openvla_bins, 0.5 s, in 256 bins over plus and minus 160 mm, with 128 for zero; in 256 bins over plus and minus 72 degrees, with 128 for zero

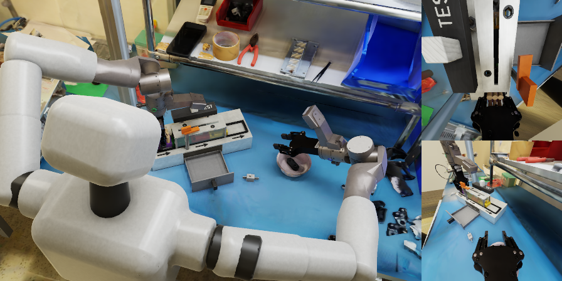R 218 3 1263, -72 -12 68, 58 -64 50, 40. L -158 -2 1308, -1 62 78, 28 75 -59, 40. Camera 1108, 0 -63 -78

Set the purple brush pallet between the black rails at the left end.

128 128 128 128 128 128 146 136 128 131 128 129 128 194
